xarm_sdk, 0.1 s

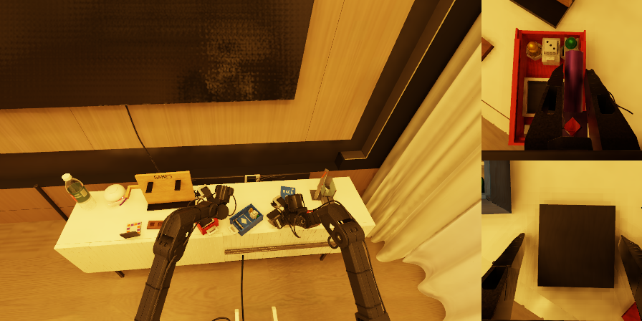R 512 -150 14, 54 36 -76, 55 -83 0, 76. L 534 171 94, 61 39 -69, 55 -83 1, 16. Camera -51 62 965, 70 -5 -71, -6 -100 1
right.set_servo_cartesian([511.8, -150.2, 14.5, 180.0, -40.2, 33.5])
right.set_gripper_position(639)
left.set_servo_cartesian([533.5, 171.4, 93.7, 179.1, -46.5, 34.1])
left.set_gripper_position(131)

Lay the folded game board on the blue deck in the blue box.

right.set_servo_cartesian([511.9, -150.2, 14.4, 180.0, -40.2, 33.5])
right.set_gripper_position(643)
left.set_servo_cartesian([533.5, 172.0, 93.0, 179.6, -46.3, 33.7])
left.set_gripper_position(0)
